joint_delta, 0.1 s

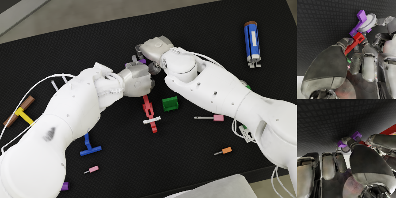R joints 67 -14 5 49 -101 3 -16, 604 -7 27, 10 28 -95, -99 4 -10, 13, tips -39 -86 193, -38 -106 193, -20 -77 100, 0 -78 94, 18 -84 82. L joints 98 -13 -52 62 -128 -41 8, 534 17 60, 47 -16 -87, 3 -98 19, 11, tips -39 87 190, -40 107 191, -22 77 101, -3 78 96, 16 84 85. Camera 239 62 940, 25 -6 -97, -24 -97 0

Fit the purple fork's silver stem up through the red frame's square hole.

R500500500500500500500487 L495502499495497499497489t500500500i500500500r500500500
